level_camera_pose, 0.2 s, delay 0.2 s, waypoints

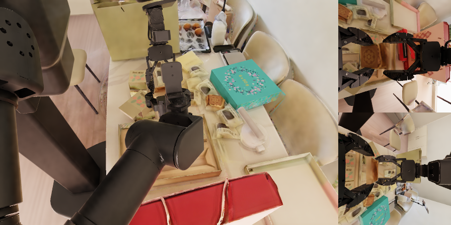R -13 524 470, -15 53 83, 98 0 18, 86. L -17 551 505, 11 80 -59, -98 0 -18, 65. Camera 838, 0 80 60, 100 0 0
R497631367485553583598500518086 L496638376511580441402500482065

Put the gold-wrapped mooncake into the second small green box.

R496633370484552584598499519086 L496638377511581442402500482058
